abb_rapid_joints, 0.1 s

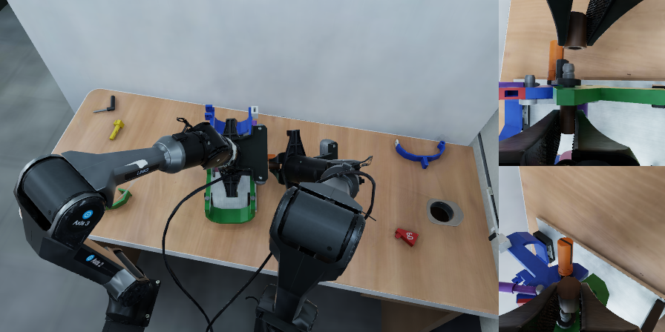R joints -18 89 -39 69 47 0, 322 -85 96, 48 57 -66, -72 -17 -67, 18. L joints -34 84 -47 17 30 35, 308 -5 104, 49 -15 -86, -87 -20 -46, 14. Camera -178 -117 807, 56 11 -82, 20 -98 1
T_ROB_R: MoveAbsJ [-18.0,89.4,-38.8,69.4,46.7,-0.1], vmax, fine, tool0;
T_ROB_R: g_MoveTo 18.3;
T_ROB_L: MoveAbsJ [-34.1,83.8,-47.4,17.4,29.7,35.3], vmax, fine, tool0;
T_ROB_L: g_MoveTo 13.5;

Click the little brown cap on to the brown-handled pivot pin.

T_ROB_R: MoveAbsJ [-18.0,89.6,-38.9,70.2,48.6,-0.7], vmax, fine, tool0;
T_ROB_R: g_MoveTo 0.0;
T_ROB_L: g_MoveTo 0.0;
